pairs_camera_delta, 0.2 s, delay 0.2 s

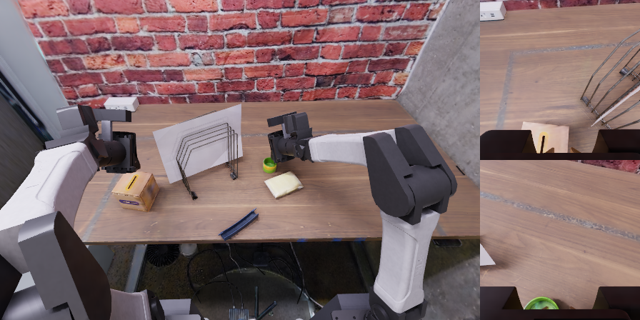R 130 -11 812, -29 -9 95, 92 -29 26, 25. L -296 19 628, 5 -8 100, 100 4 -4, 19. Camera 630, -1 -70 -72

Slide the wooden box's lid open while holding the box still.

R: position x=-6 y=-18 z=-35 rotation rx=+0.9 ry=-0.4 rz=+0.3 grip=-1 | L: position x=-30 y=+5 z=+44 rotation rx=+0.7 ry=+3.0 rz=+4.8 grip=-18
